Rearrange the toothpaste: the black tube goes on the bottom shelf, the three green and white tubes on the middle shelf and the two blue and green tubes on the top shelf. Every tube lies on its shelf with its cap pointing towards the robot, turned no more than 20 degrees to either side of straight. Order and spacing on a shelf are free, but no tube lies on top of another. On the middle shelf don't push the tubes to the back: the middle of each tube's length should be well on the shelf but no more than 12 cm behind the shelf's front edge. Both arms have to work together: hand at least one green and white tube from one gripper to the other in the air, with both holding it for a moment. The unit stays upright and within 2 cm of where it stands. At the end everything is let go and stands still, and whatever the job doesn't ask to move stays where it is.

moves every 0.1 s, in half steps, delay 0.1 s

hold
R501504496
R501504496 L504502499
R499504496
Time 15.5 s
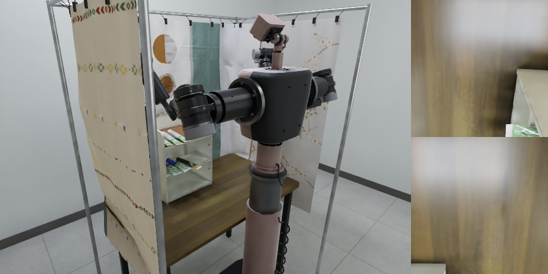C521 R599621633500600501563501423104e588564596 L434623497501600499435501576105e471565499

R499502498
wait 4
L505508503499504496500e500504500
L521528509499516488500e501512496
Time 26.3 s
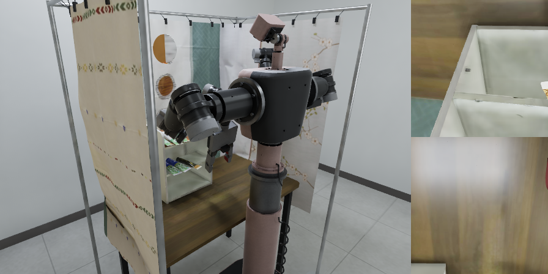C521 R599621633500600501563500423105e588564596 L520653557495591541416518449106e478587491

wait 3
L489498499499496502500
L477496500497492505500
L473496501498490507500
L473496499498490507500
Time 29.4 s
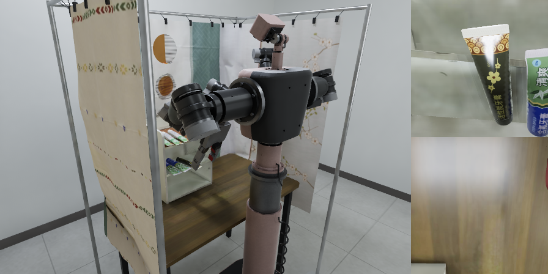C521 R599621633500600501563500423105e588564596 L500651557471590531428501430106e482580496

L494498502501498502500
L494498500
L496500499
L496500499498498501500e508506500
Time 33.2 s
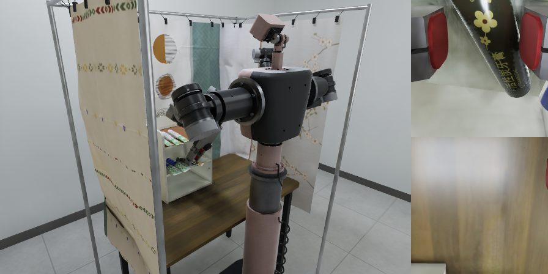C521 R599621633500600501563500423105e588564596 L484657577457584533439500421058e490579497

L498502499
L498504499
L499504498500500500506
L500504500
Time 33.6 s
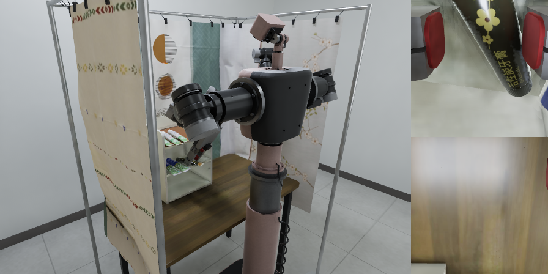C521 R599621633500600501563500423105e588564596 L484657577457584533439500421059e490579497

L499502498500498500488
L496502495500498500489
L496502495
L496500495
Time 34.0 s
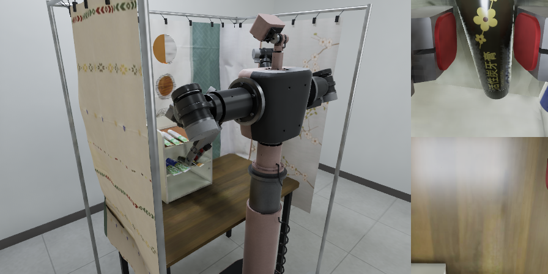C521 R599621633500600501563500423105e588564596 L484657577457584533440501420043e490579497

L496500495498500501505
L497502497
L497500497
L496500495
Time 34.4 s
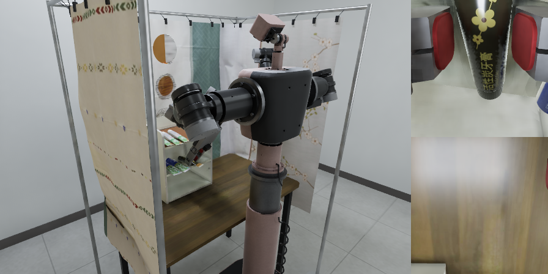C521 R599621633500600501563500423105e588564596 L483657576457584533440500420045e489580497

L495500495
L497500497
L498502499500500500482
L500502500500500500484
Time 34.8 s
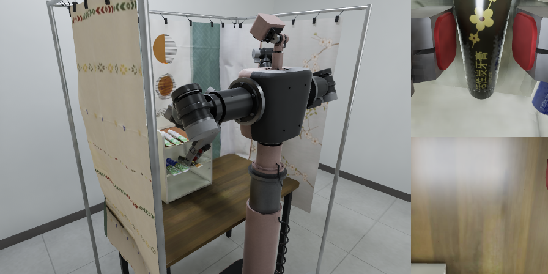C521 R599621633500600501563500423105e588564596 L482657575457584532440500420038e488580497

L500502500
L500504500500500500508
L499504498
L500504500
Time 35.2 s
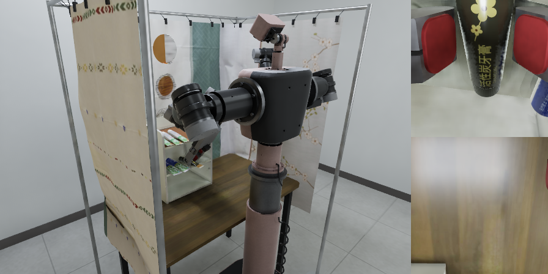C521 R599621633500600501563500423105e588564596 L482658575457584532440500420025e488580497

L500502500500500500507
hold
hold
hold
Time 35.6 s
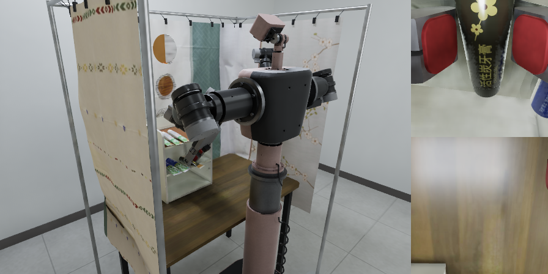C521 R599621633500600501563500423105e588564596 L482658575457584532440500420025e488580497

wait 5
L500496500
L500492500
L504484499
L503476497
L502482499
L506482498
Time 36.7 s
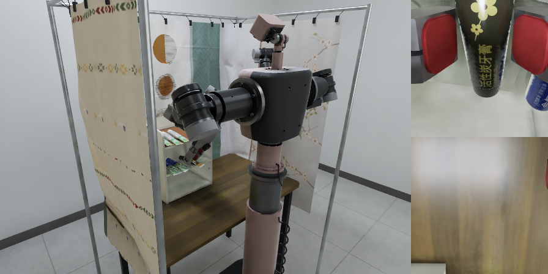C521 R599621633500600501563500423105e588564596 L482655574457584532440499420025e488579497

L512478492
L514476492
L507486496
L502496501
